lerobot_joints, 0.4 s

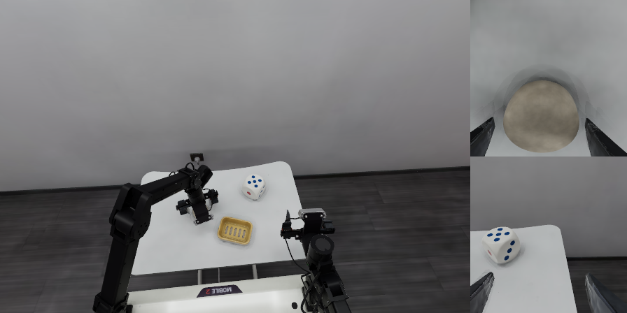R joints 7 3 0 -10 8 3, 242 -301 185, 97 -3 -25, -4 -100 -2, 83. L joints -32 132 96 -52 -2 131, 370 68 31, 0 0 -100, -28 96 0, 82. Camera -88 -61 952, 62 -4 -79, -9 -100 -2
{"right_j1.pos": 7.2, "right_j2.pos": 2.9, "right_j3.pos": 0.0, "right_j4.pos": -10.1, "right_j5.pos": 8.0, "right_j6.pos": 2.8, "right_grip.pos": 100, "left_j1.pos": -32.3, "left_j2.pos": 132.0, "left_j3.pos": 96.0, "left_j4.pos": -51.7, "left_j5.pos": -1.5, "left_j6.pos": 131.3, "left_grip.pos": 99}

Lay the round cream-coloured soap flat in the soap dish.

{"right_j1.pos": 7.2, "right_j2.pos": 2.9, "right_j3.pos": 0.0, "right_j4.pos": -10.1, "right_j5.pos": 8.0, "right_j6.pos": 2.8, "right_grip.pos": 100, "left_j1.pos": -32.3, "left_j2.pos": 132.8, "left_j3.pos": 94.8, "left_j4.pos": -51.0, "left_j5.pos": -1.8, "left_j6.pos": 131.3, "left_grip.pos": 49}
